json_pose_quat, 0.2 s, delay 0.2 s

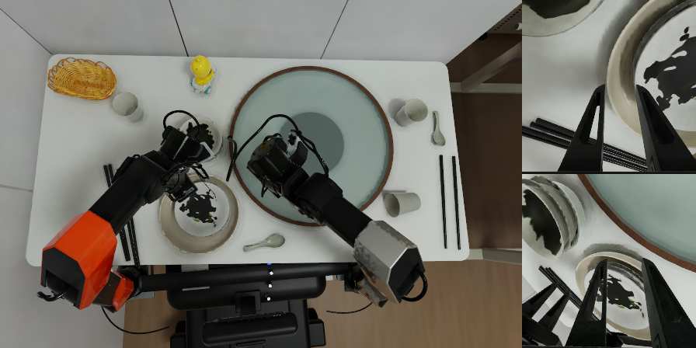R 286 -20 123, 35 38 -86, -56 -65 -51, 24. L 271 167 94, 15 -4 -99, -79 -61 -9, 24. Camera 150 7 853, 17 -5 -98, -1 -100 5
{"right": {"position": [0.286, -0.020, 0.123], "rotation": [0.248, -0.903, 0.335, -0.100], "gripper": 0.024}, "left": {"position": [0.271, 0.167, 0.094], "rotation": [0.013, -0.893, 0.443, -0.077], "gripper": 0.024}}

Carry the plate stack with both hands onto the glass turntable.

{"right": {"position": [0.234, -0.006, 0.105], "rotation": [0.233, -0.928, 0.280, -0.078], "gripper": 0.025}, "left": {"position": [0.262, 0.185, 0.088], "rotation": [-0.032, -0.919, 0.390, -0.052]}}
